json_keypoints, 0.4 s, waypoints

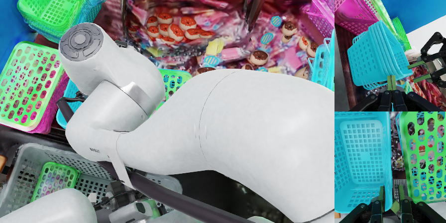R 305 148 140, 1 -2 -100, -14 -99 1, 26. L 234 153 99, 86 49 -9, 29 -33 90, 0. Camera 68 -4 954, 29 3 -96, 12 -99 0
{"right": {"points": [304.6, 149.9, 259.5, 308.4, 171.0, 139.2, 302.1, 125.1, 139.9]}, "left": {"points": [130.4, 93.2, 110.0, 237.0, 149.3, 107.7, 231.2, 155.9, 89.6]}}

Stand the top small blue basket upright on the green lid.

{"right": {"points": [303.7, 151.9, 250.1, 306.3, 175.3, 130.2, 300.1, 129.7, 130.0]}, "left": {"points": [140.2, 102.1, 108.4, 246.4, 158.8, 105.6, 240.5, 165.3, 87.4]}}
